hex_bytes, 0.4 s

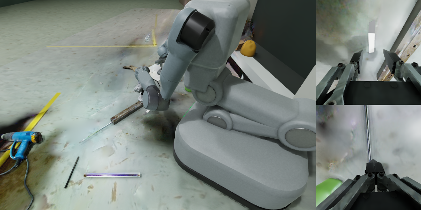R 76 803 1316, 11 99 -11, -71 16 69, 0. L -82 800 985, 7 99 15, -89 0 45, 44. Camera 877, 0 63 77, 100 0 0

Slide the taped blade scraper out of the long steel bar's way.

7FF8067FA800800800FFF8737F69D580385B7D5A08
